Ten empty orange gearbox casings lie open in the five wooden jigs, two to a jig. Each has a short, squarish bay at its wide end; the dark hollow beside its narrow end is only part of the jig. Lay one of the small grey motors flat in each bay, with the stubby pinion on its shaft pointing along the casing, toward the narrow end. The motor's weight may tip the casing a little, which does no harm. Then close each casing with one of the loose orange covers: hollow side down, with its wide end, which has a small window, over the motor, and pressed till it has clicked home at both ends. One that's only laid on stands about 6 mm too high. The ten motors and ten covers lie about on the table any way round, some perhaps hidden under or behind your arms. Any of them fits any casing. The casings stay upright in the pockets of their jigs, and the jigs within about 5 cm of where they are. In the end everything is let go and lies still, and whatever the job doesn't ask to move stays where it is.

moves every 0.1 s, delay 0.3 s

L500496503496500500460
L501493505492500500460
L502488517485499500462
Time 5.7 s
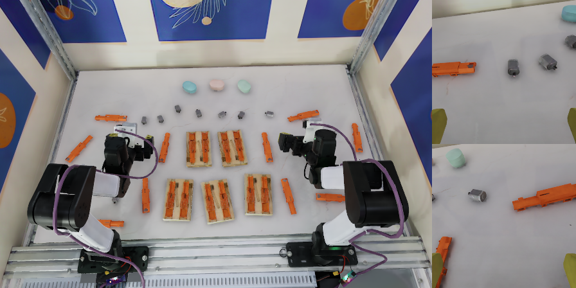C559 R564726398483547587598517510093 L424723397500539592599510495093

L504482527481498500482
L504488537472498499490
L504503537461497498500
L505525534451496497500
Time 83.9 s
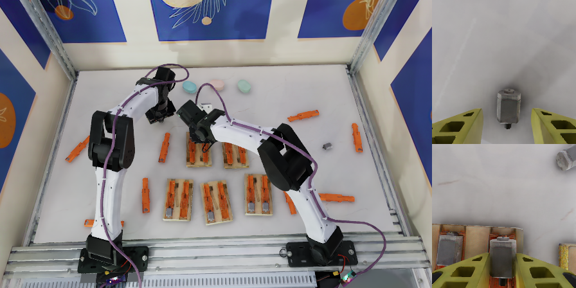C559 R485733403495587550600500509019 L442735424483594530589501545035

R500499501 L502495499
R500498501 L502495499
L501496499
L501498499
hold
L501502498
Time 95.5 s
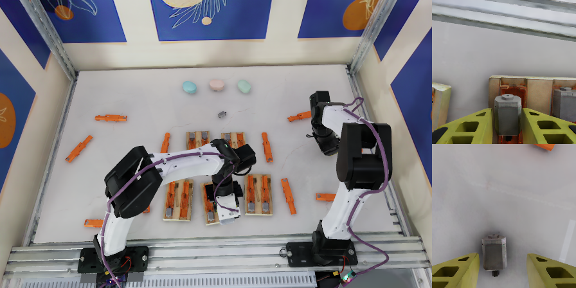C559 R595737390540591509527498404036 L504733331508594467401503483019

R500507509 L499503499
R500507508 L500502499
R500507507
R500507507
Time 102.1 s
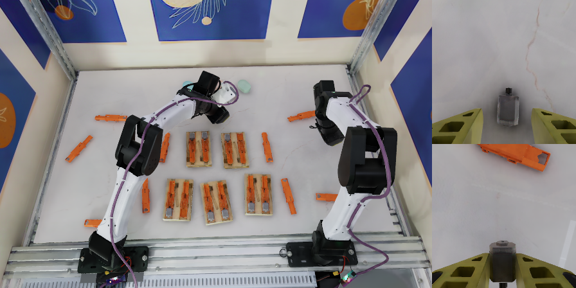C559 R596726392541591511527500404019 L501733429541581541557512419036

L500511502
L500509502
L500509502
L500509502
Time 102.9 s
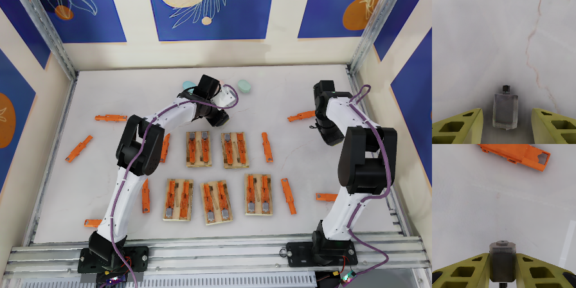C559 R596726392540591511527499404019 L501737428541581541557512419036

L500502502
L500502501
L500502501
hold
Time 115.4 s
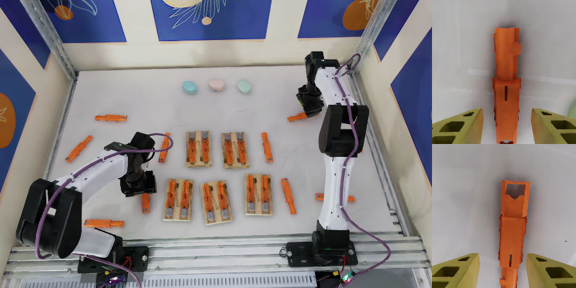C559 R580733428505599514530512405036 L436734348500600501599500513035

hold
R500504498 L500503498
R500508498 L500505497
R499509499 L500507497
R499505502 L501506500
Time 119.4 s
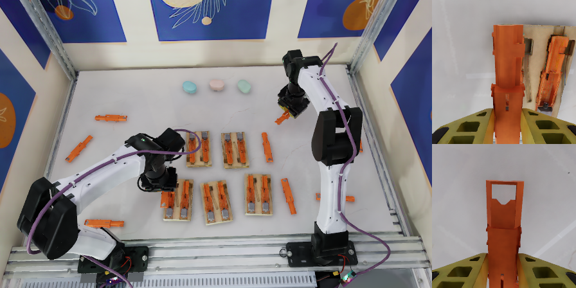C559 R553722413503600509576504435022 L460722344502600503600498496018

R429487463504454500490 L515512506503498498490
R444497471504461501490 L509510507503498497490
R457506478504466501490 L505512505
R477509489505477502490 L504511503
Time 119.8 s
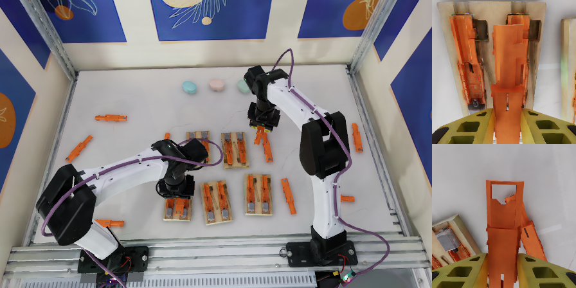C559 R528723397502600506598499478022 L468726342501600501600499495018

R488507498505486503490 L504509504
R493503503506492504490 L503505503
R493499504506495504490 L503502503
R494497503505496504490 L502501502
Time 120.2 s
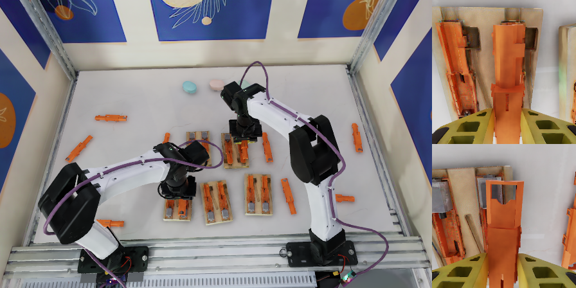C559 R519730390503600505600497504022 L468730342502600502600498496018

R494495503505497503490 L502501502
R494492503504497503490 L501501502
R495492501503497503490
R495492501503497503490
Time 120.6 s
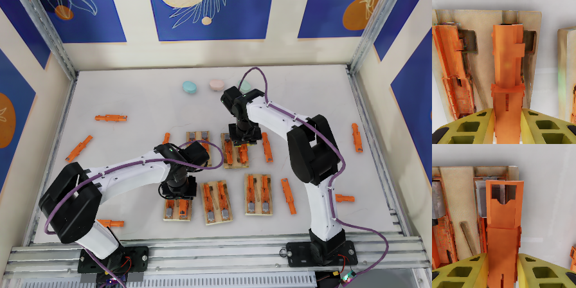C559 R519733391502600507600498506022 L469730343502600503600498496018

R495492501503497503490
R495492501503497503490
R495492500503497503490
R496492500503497502490
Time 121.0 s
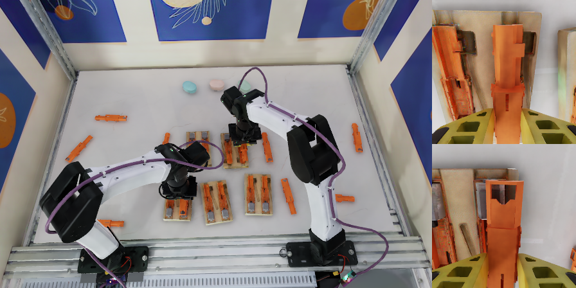C559 R519733391502600507600498506022 L469731343502600503600498496018

R497492500502498502490
R497492500
R497493499
R498496499
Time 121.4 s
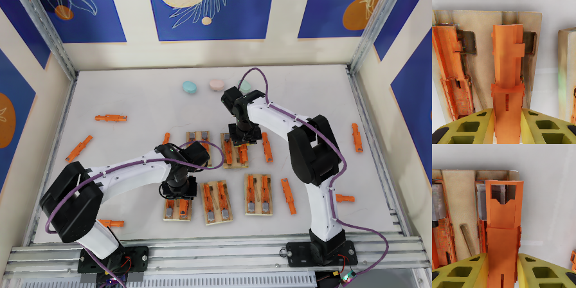C559 R518733392501600509600499508022 L469731343502600503600498496018

R499498499
hold
hold
hold
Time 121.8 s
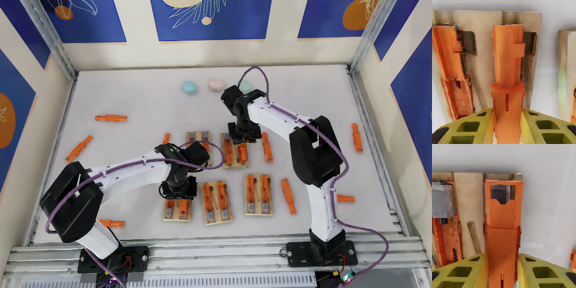C559 R518731392499599510600500509022 L469731343502600503600498496018

R497500500 L502500500500501500490
R495500500501501500490 L504501500500502500490
R495502500 L503504499499502501490
R496505500500501500490 L503505499499502502490
R499507501 L502506499499502502490
R501510500498502499490 L500506498498502502490
R502513499497502498490 L499507498498502503490
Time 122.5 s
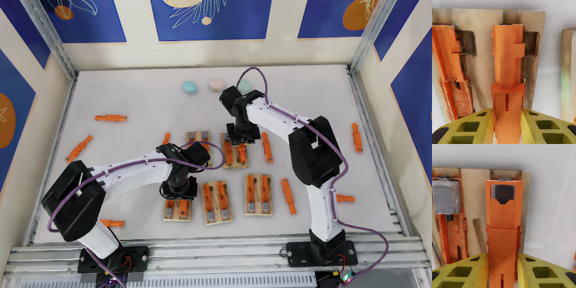C559 R516731391499600510599500510022 L469732342501600501600499496018

R502516499497502497490 L498509497497502503490
R502517499497502497490 L498509496497502504490
R502520499496502497490 L498508496498502503490
R503523498495502497490 L497506496498502502490
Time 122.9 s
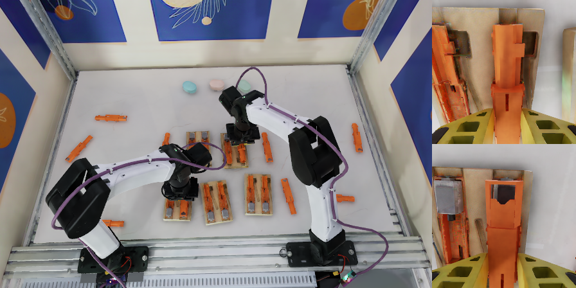C559 R516731391499599510599500510022 L469733342500600500600500495018

R503525497495502496490 L497505496498502502490
R503525497495502496490 L497505496498502502490
R503524497495502496490 L497505496498502502490
R503522498495502497490 L497505496498502502490
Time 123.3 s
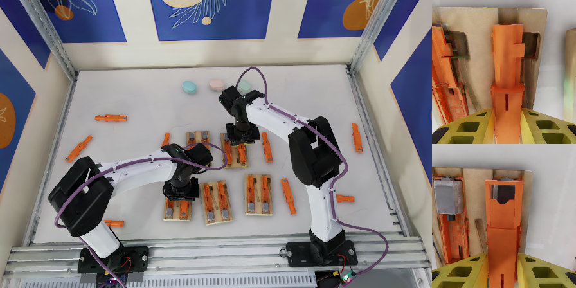C559 R516732391499600510599500510022 L469734343499600499600501495018

R503521498496502497490 L497505496498501502490
R503521498496502497490 L497505496498501502490
R503521498496502497490 L497505497499501502490
R503518498496502497490 L497505497499501502490
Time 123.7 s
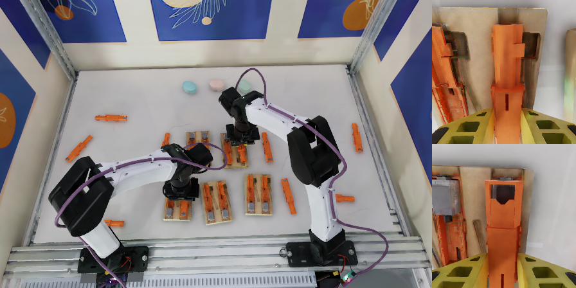C559 R516733391499600509599500510022 L469734343499600499600501495018

R503514498497502497490 L497505497498501502490
R502511498497501498490 L497505496498501502490
R502509498 L498505496498501502490
R502509498 L497505497499501502490
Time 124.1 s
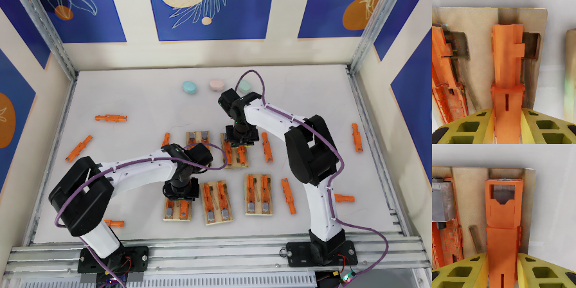C559 R516735391500600508600499509022 L469734343499600499600501495018

R502509498 L497505497499501502490
R502509498 L497505497
R503509498 L497505496
R503509498 L497505496498501502490
R503509498 L497505496
R503509498 L497505496
R502509498 L497505496
R502509498 L497505496
R501503499499500499516 L499501498499501501518
R500498500500500500516 L500497500500500500518
R499493501501500501511 L501493501502500498514
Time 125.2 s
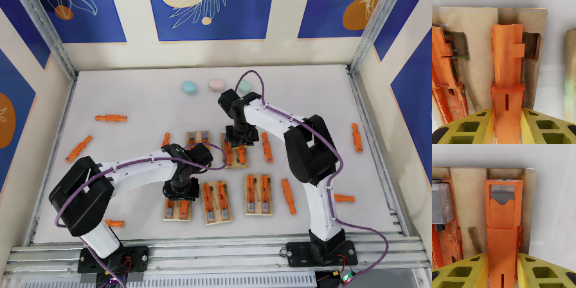C559 R516735391500600508600499508022 L469734343499600499600501495018

R498487502503500502500 L503487502503500496500
R498478502503500502500 L503475502504500496500
R498469502503500502500 L503464502504500496500
R504454502502500502500 L490451499504489496500
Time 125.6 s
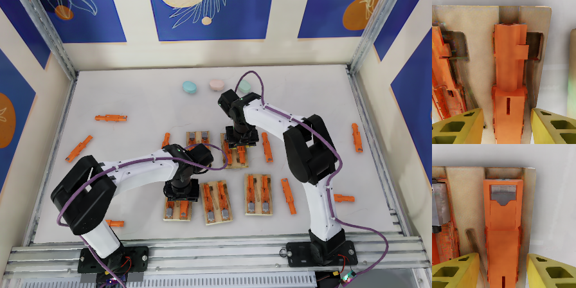C559 R517736391501600507600498508036 L469735342498600498600502495035

R510442502501500502500 L475444494504477497500
R533445499498500501500 L445455483503461500500
R554452495496500500500 L423468477502450502500
R569469495495500500500 L406483471500442504500
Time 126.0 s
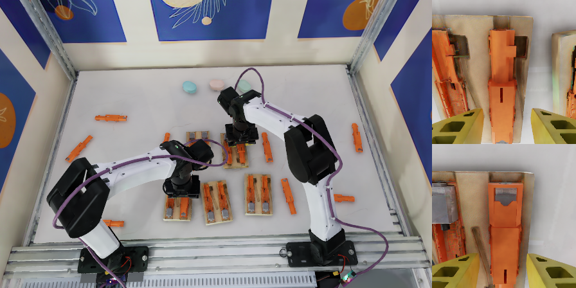C559 R516731392500600508600499508036 L470727343502600502600498500035

R569484494495499500500 L400492467499439506500
R548504489495497500500 L401495468499439506500
R528515489496496500500 L402496467499440507500
R510512494500495502500 L408502466499444507500
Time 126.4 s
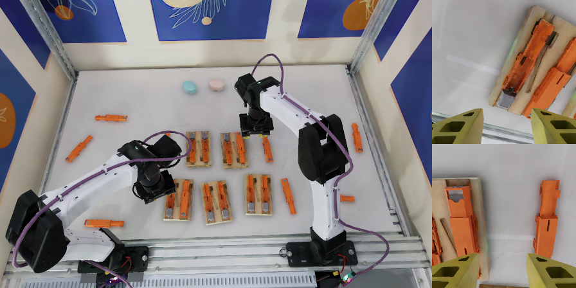C559 R533725394501600503600499504036 L446719338502600505586495551035

R501507500503496503500 L416509464497449507500
R500503504504497503500 L439523468496459506500
R500502504504498502500 L459532475496469505500
R501501503503498502500 L480531487499484505500
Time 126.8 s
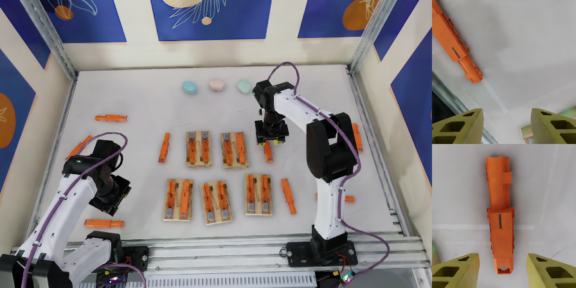C559 R540733390503600496600497505036 L416719331497600506532496595035

R501501502502498502500 L487525498503491505500
R502499501 L489516504505495506500
R502497500 L490513504504496506500
R502497499 L491509504504497505500
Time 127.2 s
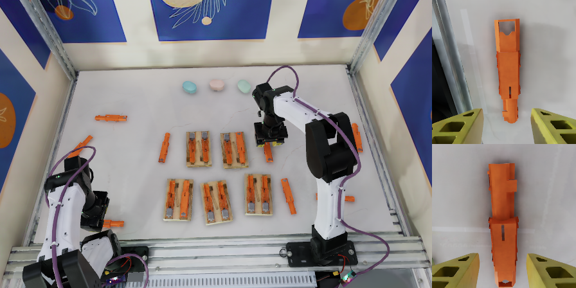C559 R540735391502600498600498506036 L408730323496600497508503600035

R502496499 L491507502503497505500
R502496499 L492504501502497505500
R503496499 L493502500502497505500
R502496498 L493500499501497504500
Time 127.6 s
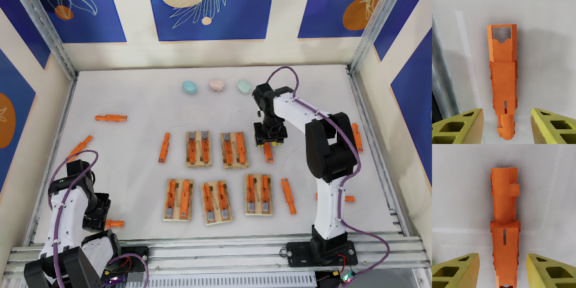C559 R540735392501600499600499506036 L408733325495600500507500600035

R501496499 L493500498501497504500
R501495500 L494500497501497504500
R501494501 L494500497501497504500
R501495501 L495500497500498504500
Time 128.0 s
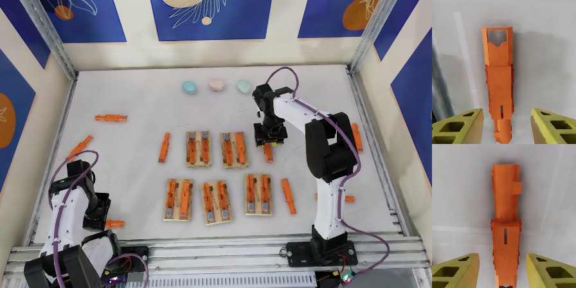C559 R540736391501600498600499508036 L408734325494600501507500600035

R501495501 L496499499501498503500
R501495501 L497499500
R500495501
R500496500
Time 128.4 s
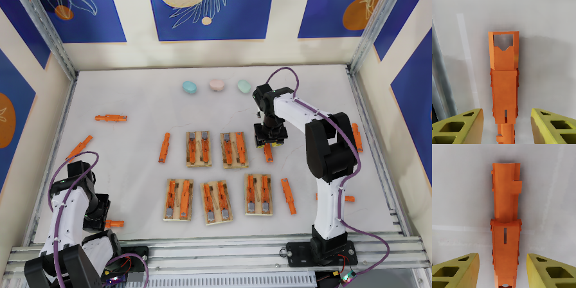C559 R540736391501600498600499508036 L406734324492600499505501600035

R500498500
hold
hold
hold
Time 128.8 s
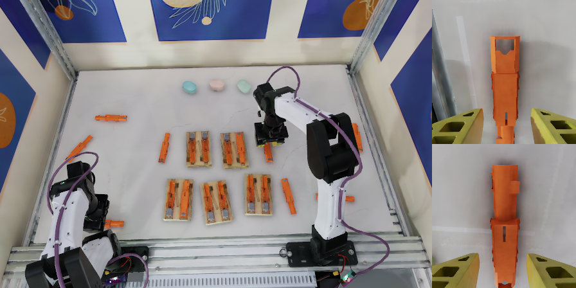C559 R540735391500600500600500508036 L406734324491600500505500600035

R501504500 L501503500
R501507500 L501506499
R501509501 L501508499
R501508503 L501506500
R500510504 L500506502
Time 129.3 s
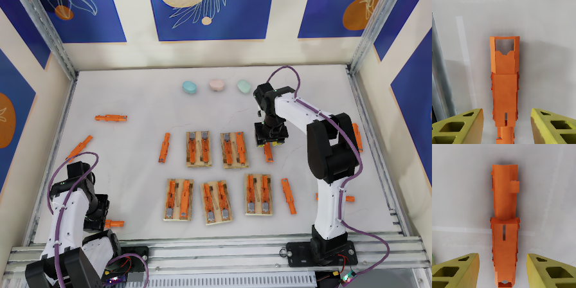C559 R540735391500600499600500508036 L406735324491600500505500600035

R500512503 L500507502
R500512502 L500506502
R499510502 L500504501
R499509503 L500502502
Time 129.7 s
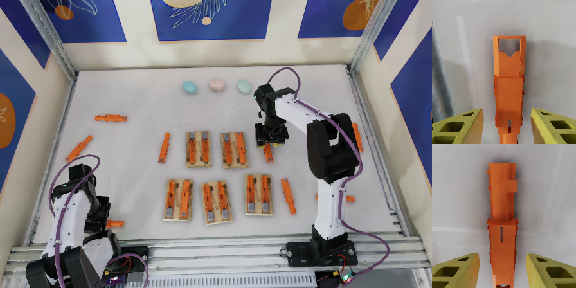C559 R540736391500600499600500508036 L406737324491600500504500600035

R499508503
R500508502
R500508501
R500508501
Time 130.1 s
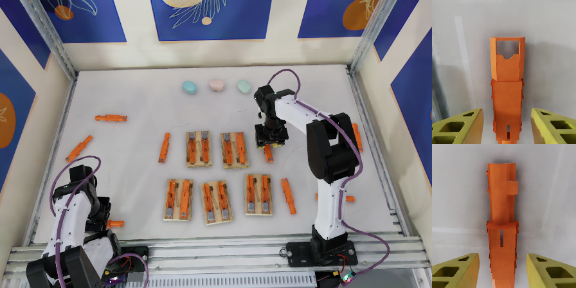C559 R540737391500600500600500508036 L406738324490600502504499600035

R500508501
R500507500
R500507499
R501506499
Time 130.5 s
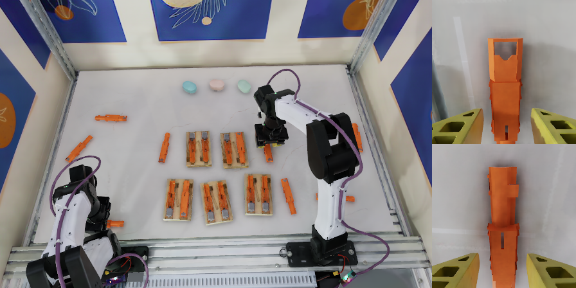C559 R540737392500600501600500508036 L406738324490599502504499600035

R501504499
R500502499
hold
hold
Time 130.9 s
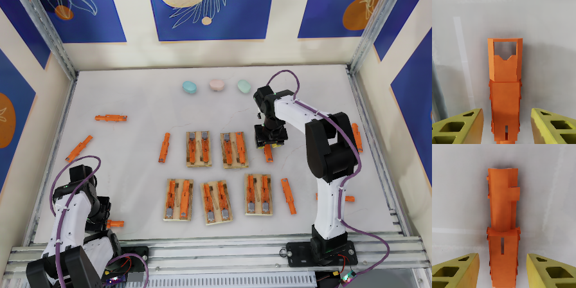C559 R540738391500600500600500508036 L406738324490599502504499600035

R500500500500500500474 L501500500500500499474
R500500500500500500474 L501500500500500499474
R500500500500500500486 L501500500500500499486
R500500500500500500493 L501500499499500499492
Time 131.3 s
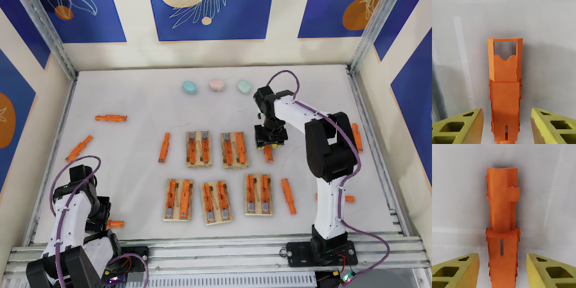C559 R540739391500600500600500508030 L406738324490599502504499600029

R500500500500500500493 L501500499499500499492
R500500500500500500493 L501500499499500499492
R500494500 L501493499
R500488500 L501486499
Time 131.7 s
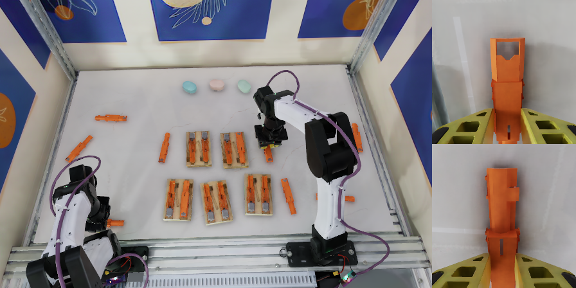C559 R540739391500600500600500508018 L406738324490599502504498600018

R500473500 L501471500500502500490
R500459500 L502456501500504500490
R491445491 L518452512499513500490
R484437478501499500490 L534455521498522500490
R471444455501499500490 L553470532497530500490
R456451440502498501490 L559483539496529501490
